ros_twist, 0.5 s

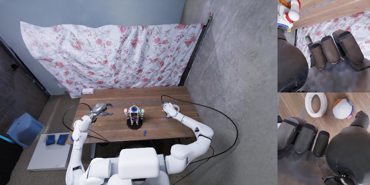R 580 -349 123, -8 -49 -87, -100 3 7, 83, tips -56 -109 237, -59 -207 243, -20 -140 138, -1 -142 133, 16 -149 128. L 471 214 353, 14 -50 -86, 99 11 10, 45, tips -89 135 214, -88 193 219, -43 152 124, -25 150 119, -8 162 111. Camera -118 13 1284, 65 -4 -76, -6 -100 1

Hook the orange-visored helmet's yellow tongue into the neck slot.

right_twist: {linear: {x: 0.002, y: -0.037, z: -0.046}, angular: {x: -0.39, y: -0.14, z: 0.18}}
right_gripper: {position: 0.086}
right_thumb: {thumb_x: 0.000, thumb_y: 0.000, thumb_z: 0.000}
right_index: {index_x: 0.000, index_y: 0.000, index_z: 0.000}
right_middle: {middle_x: 0.000, middle_y: 0.000, middle_z: 0.000}
right_ring: {ring_x: 0.000, ring_y: 0.000, ring_z: 0.000}
right_little: {little_x: 0.000, little_y: 0.000, little_z: 0.000}
left_twist: {linear: {x: 0.000, y: 0.000, z: 0.000}, angular: {x: 0.00, y: 0.00, z: 0.00}}
left_gripper: {position: 0.047}
left_thumb: {thumb_x: 0.000, thumb_y: 0.000, thumb_z: 0.000}
left_index: {index_x: 0.000, index_y: 0.000, index_z: 0.000}
left_middle: {middle_x: 0.000, middle_y: 0.000, middle_z: 0.000}
left_ring: {ring_x: 0.000, ring_y: 0.000, ring_z: 0.000}
left_little: {little_x: 0.000, little_y: 0.000, little_z: 0.000}
